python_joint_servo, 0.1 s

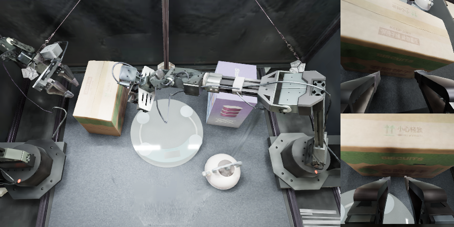R joints -23 31 -13 17 29 -29, 217 129 136, 12 69 -72, 99 -11 6, 21. L joints 91 0 33 -41 80 100, 251 331 147, -31 -67 -68, -94 8 35, 53. Camera -171 8 851, 41 -2 -91, -3 -100 1
right.servo_j([-0.393, 0.540, -0.225, 0.305, 0.514, -0.508])
right.gripper.move(0.021)
left.servo_j([1.589, -0.003, 0.583, -0.713, 1.401, 1.740])
left.gripper.move(0.053)

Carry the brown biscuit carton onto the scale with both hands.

right.servo_j([-0.410, 0.538, -0.259, 0.316, 0.504, -0.518])
right.gripper.move(0.022)
left.servo_j([1.575, 0.003, 0.568, -0.728, 1.405, 1.757])
